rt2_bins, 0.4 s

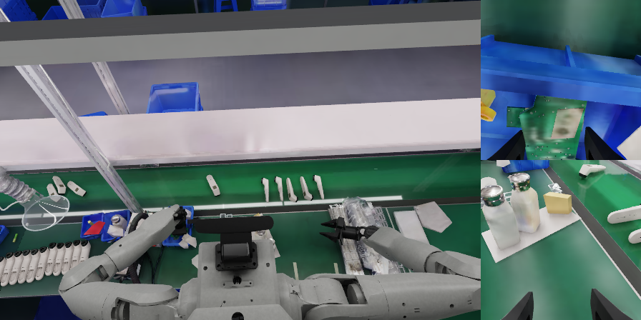R 354 -393 163, 33 87 -37, 94 -35 1, 42. L 427 296 55, 0 13 -99, -100 -9 -1, 43. Camera -88 -16 1400, 57 -1 -82, -5 -100 -2

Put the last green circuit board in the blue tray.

0 128 128 128 128 128 128 136 128 128 114 128 127 129 100
